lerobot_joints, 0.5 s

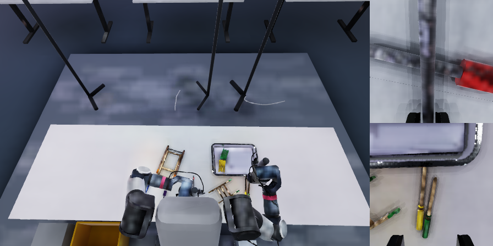R joints -6 -39 -27 -124 -44 109 -84, 238 -416 164, 10 -4 -99, -3 -100 4, 45. L joints -64 28 -87 -108 39 82 64, 150 19 19, 0 0 -100, -97 -22 0, 9. Camera -103 4 1400, 53 2 -85, 2 -100 -1
{"right_j1.pos": -5.6, "right_j2.pos": -39.2, "right_j3.pos": -26.9, "right_j4.pos": -123.9, "right_j5.pos": -43.8, "right_j6.pos": 108.7, "right_j7.pos": -83.9, "right_grip.pos": 100, "left_j1.pos": -63.8, "left_j2.pos": 27.6, "left_j3.pos": -87.4, "left_j4.pos": -107.7, "left_j5.pos": 39.0, "left_j6.pos": 81.9, "left_j7.pos": 64.5, "left_grip.pos": 21}

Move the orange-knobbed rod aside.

{"right_j1.pos": -5.6, "right_j2.pos": -39.2, "right_j3.pos": -26.9, "right_j4.pos": -123.9, "right_j5.pos": -43.8, "right_j6.pos": 108.7, "right_j7.pos": -83.9, "right_grip.pos": 100, "left_j1.pos": -66.9, "left_j2.pos": 29.4, "left_j3.pos": -83.8, "left_j4.pos": -116.9, "left_j5.pos": 43.4, "left_j6.pos": 89.4, "left_j7.pos": 61.3, "left_grip.pos": 0}
